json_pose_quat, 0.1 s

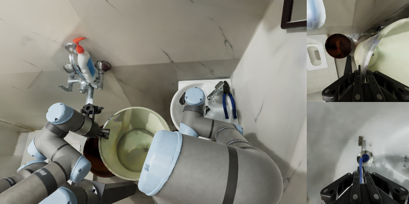R 479 -202 -62, 3 -16 -99, 67 -73 14, 11. L 283 227 45, -3 -20 -98, 15 -97 19, 13. Camera 172 -126 901, 35 17 -92, 20 -97 -11
{"right": {"position": [0.479, -0.202, -0.062], "rotation": [0.079, 0.930, 0.359, -0.016], "gripper": 0.011}, "left": {"position": [0.283, 0.227, 0.045], "rotation": [0.098, 0.992, 0.076, -0.021], "gripper": 0.013}}

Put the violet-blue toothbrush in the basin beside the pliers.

{"right": {"position": [0.481, -0.201, -0.063], "rotation": [0.079, 0.930, 0.359, -0.015], "gripper": 0.000}, "left": {"gripper": 0.000}}
